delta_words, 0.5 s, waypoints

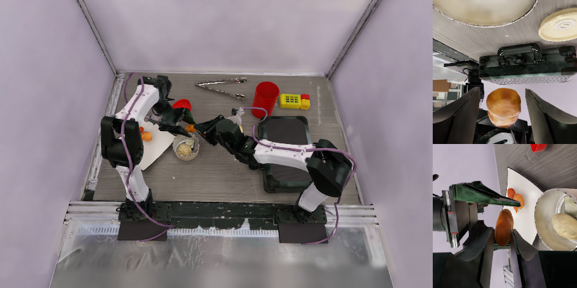R -53 788 485, -54 36 76, 41 90 -14, 17. L -96 819 496, 45 88 -16, 33 0 94, 49. Camera 981, 1 88 47, 100 -1 0

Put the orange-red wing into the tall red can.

R right 82 up 20 away 31 tipnear 2 cw 1 tipright 14 close 15 L left 103 down 18 away 37 tipaway 11 cw 17 tipleft 11 open 1
